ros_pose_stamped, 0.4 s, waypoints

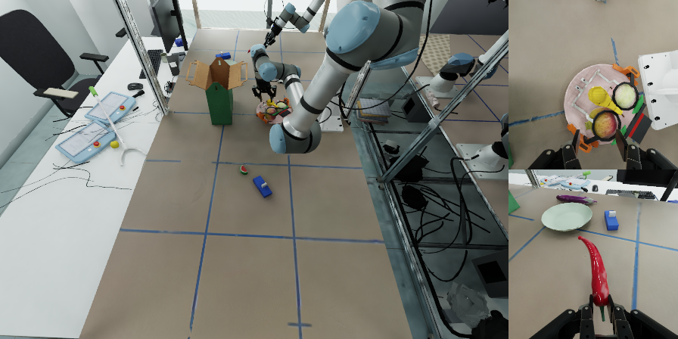R 344 -721 87, 57 18 -80, 30 -95 0, 25. L 338 20 137, -19 -6 -98, -96 21 18, 61. Camera 388 1115 996, 1 -56 -83, -100 -3 1
right_pose: {position: {x: 0.3440, y: -0.7213, z: 0.0867}, orientation: {x: -0.937, y: -0.144, z: -0.314, w: 0.050}}
right_gripper: {position: 0.0254}
left_pose: {position: {x: 0.3382, y: 0.0203, z: 0.1370}, orientation: {x: 0.628, y: -0.772, z: -0.037, w: 0.095}}
left_gripper: {position: 0.0611}

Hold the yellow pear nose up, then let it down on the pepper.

right_pose: {position: {x: 0.3442, y: -0.7210, z: 0.0865}, orientation: {x: -0.937, y: -0.144, z: -0.314, w: 0.050}}
right_gripper: {position: 0.0004}
left_pose: {position: {x: 0.3294, y: -0.0085, z: 0.1377}, orientation: {x: 0.762, y: -0.641, z: -0.076, w: 0.043}}
left_gripper: {position: 0.0616}
